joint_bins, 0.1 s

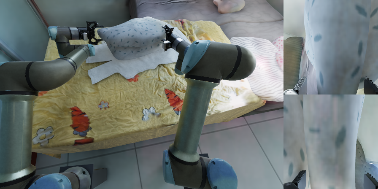R joints 75 -37 89 -216 -55 80, 864 -233 147, 91 36 -22, 20 9 97, 87. L joints 89 -22 52 -174 -147 -77, 908 191 120, 42 -84 -33, -43 14 -89, 87. Camera 75 4 751, 45 -7 -89, -8 -100 4

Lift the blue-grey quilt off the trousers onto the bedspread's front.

128 128 127 128 128 128 254 128 128 127 128 128 128 255
